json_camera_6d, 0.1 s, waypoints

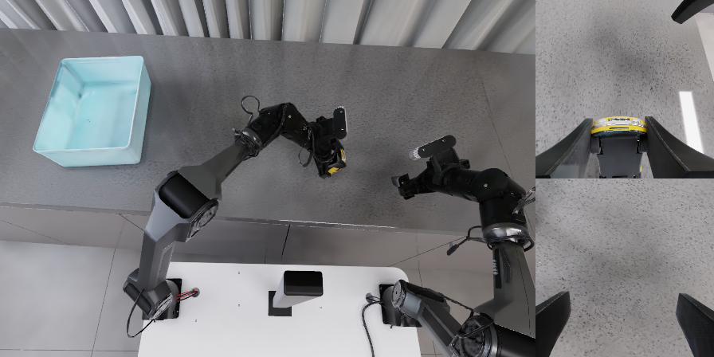R 354 -12 718, -15 -15 98, 92 -39 8, 91. L 179 -58 753, 72 32 62, -2 90 -44, 42. Camera 751, 0 -42 -91
{"right": {"position": [0.354, -0.012, 0.718], "rotation": [-0.372, -0.908, -0.195, 0.916, -0.393, 0.082], "gripper": 0.091}, "left": {"position": [0.179, -0.058, 0.753], "rotation": [0.693, -0.306, -0.653, -0.019, 0.898, -0.441], "gripper": 0.042}}

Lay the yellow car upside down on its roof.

{"right": {"position": [0.350, -0.046, 0.734], "rotation": [-0.512, -0.823, -0.247, 0.787, -0.565, 0.249], "gripper": 0.091}, "left": {"position": [0.214, -0.055, 0.777], "rotation": [0.688, -0.306, -0.659, 0.001, 0.908, -0.420], "gripper": 0.031}}
